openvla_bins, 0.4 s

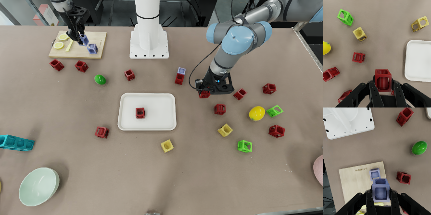R -468 -400 796, -6 41 91, -17 89 -42, 46. L 215 -80 679, -4 41 91, -100 6 -7, 45. Camera 700, 5 -41 -91

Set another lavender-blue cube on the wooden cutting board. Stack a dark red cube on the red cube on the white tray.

125 127 127 128 126 124 15 128 128 128 128 128 128 15
